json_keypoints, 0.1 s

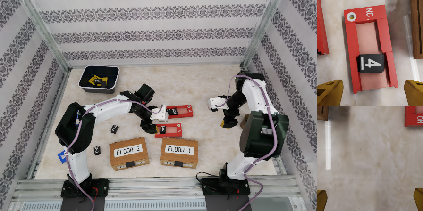R 279 -307 134, -1 32 -95, 100 6 0, 88. L 276 -16 71, -7 -52 -85, -99 13 0, 62. Camera -167 -41 893, 56 2 -83, -1 -100 -3
{"right": {"points": [280.4, -345.6, 248.0, 224.9, -310.3, 134.2, 332.4, -304.0, 134.6]}, "left": {"points": [284.6, 46.5, 173.0, 235.6, -10.3, 70.8, 316.8, -21.0, 70.6]}}

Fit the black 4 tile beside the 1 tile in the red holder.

{"right": {"points": [280.3, -345.5, 248.0, 224.7, -310.2, 134.2, 332.3, -303.9, 134.6]}, "left": {"points": [286.2, 38.6, 162.5, 240.6, -21.6, 60.5, 322.6, -29.1, 61.5]}}
